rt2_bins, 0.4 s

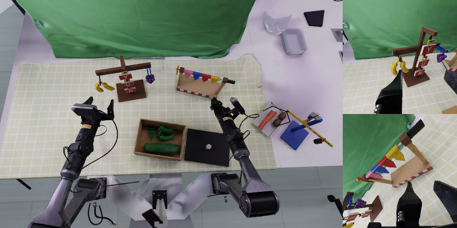R 351 -277 160, 82 6 -57, -40 -66 -64, 46. L 334 232 249, 93 -18 -34, -18 -98 3, 81. Camera 22 1 1045, 30 -7 -95, -4 -100 6

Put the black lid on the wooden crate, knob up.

0 117 134 122 112 138 149 133 106 153 114 133 143 139 3
